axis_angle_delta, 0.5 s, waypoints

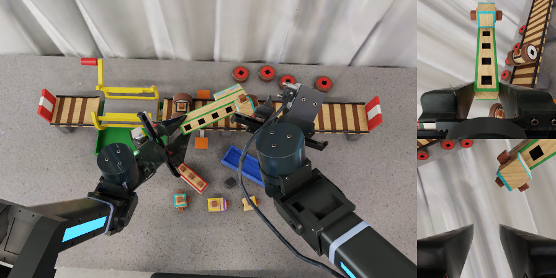R 401 -124 323, 90 -11 -42, 24 93 28, 32. L 402 56 225, 74 -64 -23, -51 -31 -80, 31. Camera 150 3 845, 33 1 -94, -1 -100 -1

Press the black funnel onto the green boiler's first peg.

right position: -1.7 -4.2 -1.8; rotation: -0.42 0.14 0.90 23.0; gripper: 3.1
left position: -0.6 -1.4 0.0; rotation: 0.66 -0.44 -0.61 24.0; gripper: 0.0
